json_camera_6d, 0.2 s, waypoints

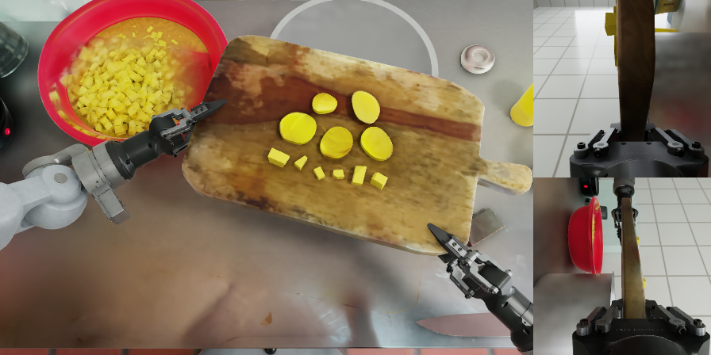R 242 82 639, -68 -69 25, 0 -34 -94, 25. L -75 -115 717, 86 -48 17, 1 34 94, 24. Camera 873, -1 -34 -94
{"right": {"position": [0.242, 0.082, 0.639], "rotation": [-0.731, 0.642, -0.233, 0.000, -0.341, -0.940], "gripper": 0.025}, "left": {"position": [-0.075, -0.115, 0.717], "rotation": [0.508, 0.807, -0.301, 0.010, 0.344, 0.939], "gripper": 0.024}}

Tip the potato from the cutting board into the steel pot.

{"right": {"position": [0.243, 0.081, 0.639], "rotation": [-0.733, 0.640, -0.231, -0.001, -0.340, -0.940], "gripper": 0.000}, "left": {"position": [-0.074, -0.118, 0.710], "rotation": [0.507, 0.809, -0.298, 0.023, 0.333, 0.943], "gripper": 0.000}}
